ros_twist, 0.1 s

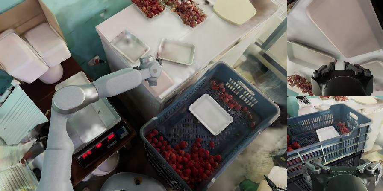R 294 -578 332, 68 40 -61, 49 -87 -2, 102. L 767 21 259, 64 -2 -77, -25 94 -23, 23. Camera 156 -39 1283, 36 7 -93, 20 -98 0

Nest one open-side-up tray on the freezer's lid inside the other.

right_twist: {linear: {x: 0.000, y: 0.000, z: 0.000}, angular: {x: 0.00, y: 0.00, z: 0.00}}
right_gripper: {position: 0.102}
left_twist: {linear: {x: 0.005, y: -0.052, z: 0.009}, angular: {x: -0.54, y: 0.02, z: 0.47}}
left_gripper: {position: 0.024}
